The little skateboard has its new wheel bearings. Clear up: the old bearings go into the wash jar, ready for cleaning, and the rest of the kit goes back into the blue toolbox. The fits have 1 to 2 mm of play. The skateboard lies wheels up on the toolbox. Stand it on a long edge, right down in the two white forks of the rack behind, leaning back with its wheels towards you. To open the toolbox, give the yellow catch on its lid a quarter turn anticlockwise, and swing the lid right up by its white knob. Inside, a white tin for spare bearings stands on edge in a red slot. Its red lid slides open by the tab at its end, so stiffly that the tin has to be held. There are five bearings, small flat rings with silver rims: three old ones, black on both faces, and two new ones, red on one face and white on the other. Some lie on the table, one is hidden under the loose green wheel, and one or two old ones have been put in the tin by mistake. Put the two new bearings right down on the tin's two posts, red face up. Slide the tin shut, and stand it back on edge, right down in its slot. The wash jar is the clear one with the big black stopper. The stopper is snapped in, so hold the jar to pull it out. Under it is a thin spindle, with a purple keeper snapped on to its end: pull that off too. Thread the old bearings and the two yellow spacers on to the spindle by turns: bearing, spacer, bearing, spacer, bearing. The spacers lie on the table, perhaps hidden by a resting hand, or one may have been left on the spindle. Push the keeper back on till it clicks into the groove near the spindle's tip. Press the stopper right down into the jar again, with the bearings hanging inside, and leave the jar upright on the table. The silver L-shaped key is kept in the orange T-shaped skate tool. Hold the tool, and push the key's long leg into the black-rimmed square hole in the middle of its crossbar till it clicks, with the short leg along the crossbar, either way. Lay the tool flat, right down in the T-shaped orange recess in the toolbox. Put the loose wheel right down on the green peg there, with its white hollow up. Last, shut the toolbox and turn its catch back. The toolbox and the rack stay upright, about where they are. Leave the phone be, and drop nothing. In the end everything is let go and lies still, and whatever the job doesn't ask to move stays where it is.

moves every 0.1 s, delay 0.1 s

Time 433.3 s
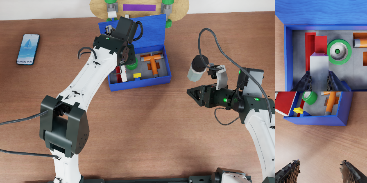C569 R546686323435561546576555534048 L484691360498590543599496513018

R503516495495501501500 L490521506499500505490
R503516495495500501500 L490524502497500505490
R501513496495500501500 L490523501498500505490
R500507497 L491522500498499504490
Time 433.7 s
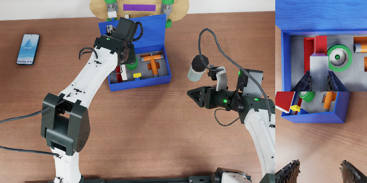C569 R546689322436562545576557531048 L483694362498590544599497512018

R499503498 L491522500498499504490
L492522500498499504490
L492522500498499504490
L491519499498499504490
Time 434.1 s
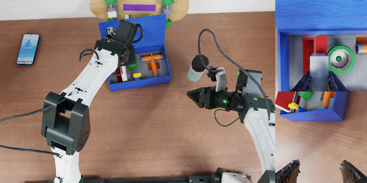C569 R546690322436563544576557531048 L483697362498590544599497512018

L491516499498499504490
L492513500498499504490
L492512500499499504490
L492512501499499504490
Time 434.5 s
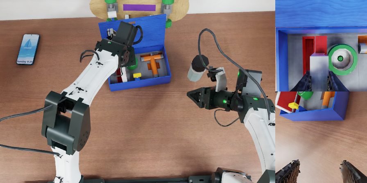C569 R546690322435562544576557531048 L483698362497590543599497512018

L492512500499499504490
L492510500498500504490
L494507500499500503490
L497502500
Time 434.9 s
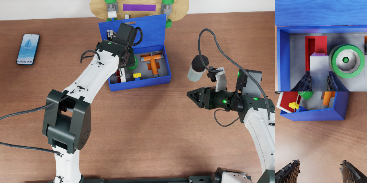C569 R546690322435562544576557531048 L481701362494590542599500513018

hold
hold
hold
hold
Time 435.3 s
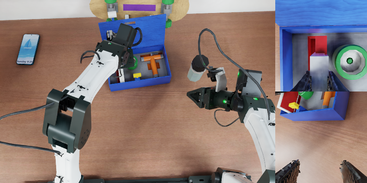C569 R546690322435562544576557531048 L481701362493590542599501513018

L497502501
L494504501500499499490
L492504501
L493504501
L496505502
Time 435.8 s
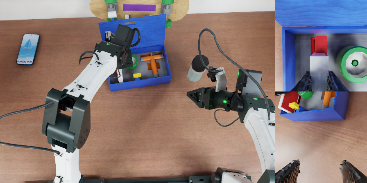C569 R546690322435562544576557531048 L479703362493590542599501514018

L498505501500500499490
L500506501
L500509500
L500508500
